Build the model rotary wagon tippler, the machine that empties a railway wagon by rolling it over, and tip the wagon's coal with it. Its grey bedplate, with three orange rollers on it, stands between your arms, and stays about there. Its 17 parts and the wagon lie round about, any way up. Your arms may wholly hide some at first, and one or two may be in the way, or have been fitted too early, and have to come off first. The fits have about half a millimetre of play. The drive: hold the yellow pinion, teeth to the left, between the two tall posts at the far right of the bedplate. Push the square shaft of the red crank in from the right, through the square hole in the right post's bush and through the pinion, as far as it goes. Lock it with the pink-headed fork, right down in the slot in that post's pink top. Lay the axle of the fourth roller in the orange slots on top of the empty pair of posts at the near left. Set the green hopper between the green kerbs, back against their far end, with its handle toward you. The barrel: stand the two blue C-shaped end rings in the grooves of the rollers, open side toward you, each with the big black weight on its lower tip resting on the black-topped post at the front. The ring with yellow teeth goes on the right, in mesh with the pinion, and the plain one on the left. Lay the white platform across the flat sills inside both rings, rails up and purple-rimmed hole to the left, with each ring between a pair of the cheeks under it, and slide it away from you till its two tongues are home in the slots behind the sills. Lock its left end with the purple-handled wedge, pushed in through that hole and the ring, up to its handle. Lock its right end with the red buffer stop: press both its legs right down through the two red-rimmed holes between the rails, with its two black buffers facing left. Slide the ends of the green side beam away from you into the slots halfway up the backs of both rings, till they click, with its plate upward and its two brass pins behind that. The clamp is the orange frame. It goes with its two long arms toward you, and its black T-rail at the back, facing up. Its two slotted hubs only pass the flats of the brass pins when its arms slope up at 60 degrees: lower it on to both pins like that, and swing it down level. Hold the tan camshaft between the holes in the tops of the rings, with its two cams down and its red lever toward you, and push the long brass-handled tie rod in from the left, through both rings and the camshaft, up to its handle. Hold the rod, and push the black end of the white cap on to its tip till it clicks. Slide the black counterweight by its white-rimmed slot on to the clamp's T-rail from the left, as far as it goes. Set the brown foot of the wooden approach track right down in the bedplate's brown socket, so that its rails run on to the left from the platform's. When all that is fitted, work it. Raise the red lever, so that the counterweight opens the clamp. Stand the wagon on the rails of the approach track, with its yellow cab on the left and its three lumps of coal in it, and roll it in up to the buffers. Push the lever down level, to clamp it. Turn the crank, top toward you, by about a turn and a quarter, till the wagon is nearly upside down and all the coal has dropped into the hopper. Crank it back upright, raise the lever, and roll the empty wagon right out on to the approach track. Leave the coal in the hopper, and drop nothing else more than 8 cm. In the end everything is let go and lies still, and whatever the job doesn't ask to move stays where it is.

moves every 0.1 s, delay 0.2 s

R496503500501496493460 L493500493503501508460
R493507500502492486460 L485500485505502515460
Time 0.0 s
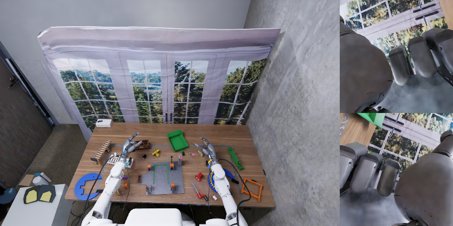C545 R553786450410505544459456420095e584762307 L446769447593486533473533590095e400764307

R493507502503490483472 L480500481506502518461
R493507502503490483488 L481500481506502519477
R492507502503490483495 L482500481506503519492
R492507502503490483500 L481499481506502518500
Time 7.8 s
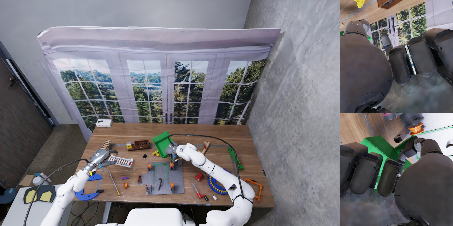C545 R504778411529595507542493410017e592735336 L409770410545581537496460592028e368732278

R484502473502507503490e500507494
R479503465502506504490
R484503475501503503490
R484506476500505504490
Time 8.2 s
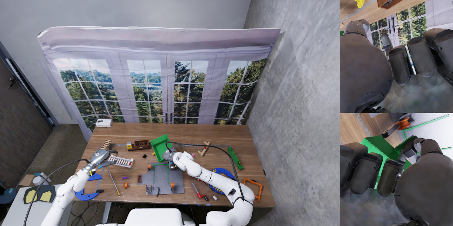C545 R499778401527596507535497406017e592739333 L409770410545581537496460592028e368732278

R484508474500509505490
R478512464499509506490e487518494
R484509475500505504490e493507499
R486512477500505504490
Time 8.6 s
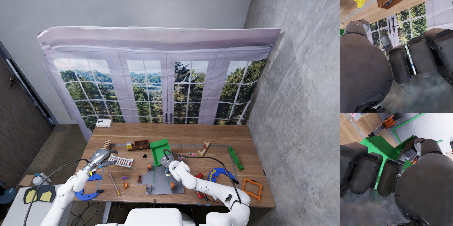C545 R493780391522597505525500403017e588746330 L409770410545581537496460592028e368732278

R486515478500509506490
R481522469498509507490
R485530474497507505490
R490535482497505503490e490517483
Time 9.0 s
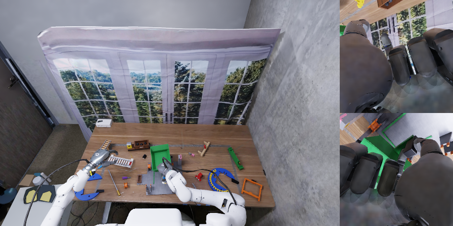C545 R488785383516599504513502401017e583752327 L409770410545581537496460592028e368732278

R494538487498505503490e493515482
R495523492499503502490
R498522495
R499521501
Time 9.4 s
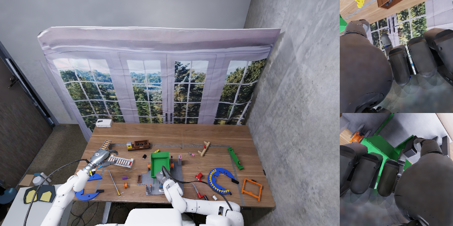C545 R484798376511599500506499400017e579759321 L409770410545581537496460592028e368732278

R501525499
R502522499
R501512501
R501509501
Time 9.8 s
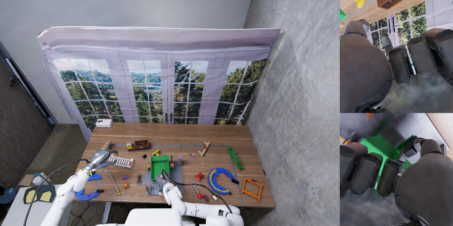C545 R483806375510599500505499400017e579761317 L409770410545581537496460592028e368732278

R501508501
R501510500
R501509500
R501508501
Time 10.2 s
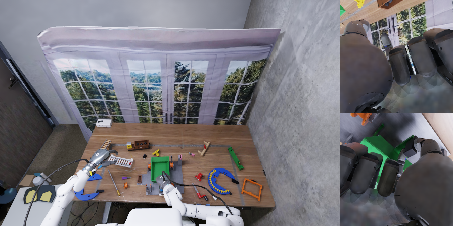C545 R483810375510599500505499400017e579762315 L409770410545581537496460592028e368732278

R500508501
R501508501
R500506500
R500502500
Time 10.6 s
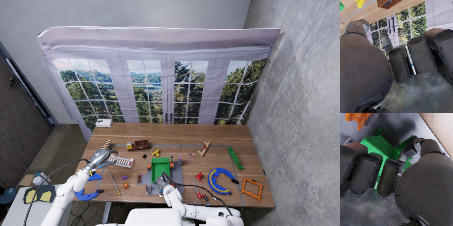C545 R483814376510599500505499400017e579762314 L409770410545581537496460592028e368732278

hold
hold
hold
hold
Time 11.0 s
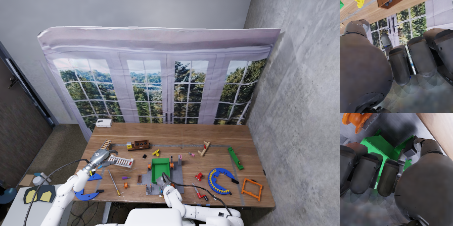C545 R483815375510599499505499400017e579763314 L409770410545581537496460592028e368732278

hold
R500502501
R500505501501500500490
R501508501
R500509500501500501490
R500506499
R502503499
